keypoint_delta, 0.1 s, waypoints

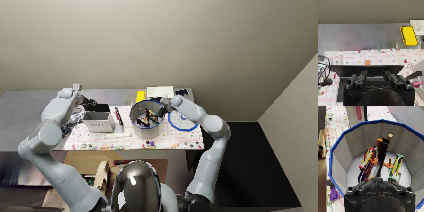R -51 991 700, -56 81 16, 26 -1 97, 0. L -510 854 731, 6 85 52, 100 -4 -6, 40. Camera 1164, -1 77 64, 100 2 0

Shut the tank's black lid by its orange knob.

R480500477499500494501500503 L486507534487494515496489513
